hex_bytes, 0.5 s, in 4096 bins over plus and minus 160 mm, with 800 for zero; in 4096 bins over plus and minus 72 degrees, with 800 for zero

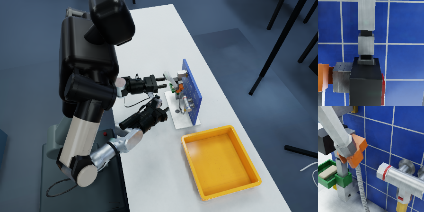R 21 893 641, 62 25 75, 77 -1 -64, 32. L 26 915 829, 97 6 22, -22 -1 98, 38. Camera 1114, 0 81 59, 100 0 0

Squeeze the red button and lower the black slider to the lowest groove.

7EB8007F97FD7FA80269080B7FD8FC8008008004FF
